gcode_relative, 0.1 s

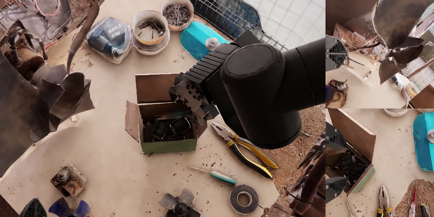R 412 -43 165, 18 9 -98, -82 -54 -20, 52. L 259 298 167, 96 5 -26, -15 -71 -69, 0. Camera 168 54 831, 36 -6 -93, -16 -99 0

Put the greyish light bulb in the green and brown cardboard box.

T1 G91 G1 X2.9 Y-12.5 Z5.8 A0.5 B0.3 C-3.2 S59.8
